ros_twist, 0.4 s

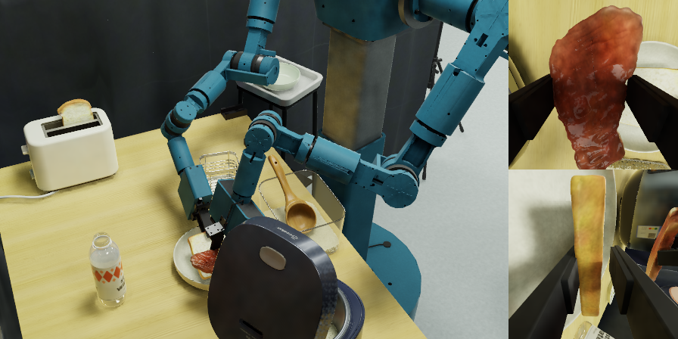R 518 32 62, 24 85 -47, 9 46 88, 24. L 573 161 129, 30 -5 -95, -19 -98 -1, 58. Base. Head -3 53. Camera 1153 979 1170, -49 -60 -62, -77 63 0

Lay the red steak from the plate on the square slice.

right_twist: {linear: {x: 0.003, y: 0.002, z: 0.004}, angular: {x: 0.01, y: -0.01, z: 0.00}}
right_gripper: {position: 0.072}
left_twist: {linear: {x: 0.000, y: 0.000, z: 0.000}, angular: {x: 0.00, y: 0.00, z: 0.00}}
left_gripper: {position: 0.017}
cmd_vel: {linear: {x: 0.000, y: 0.000}, angular: {z: 0.000}}
head: {pan: 0.00, tilt: 0.00}
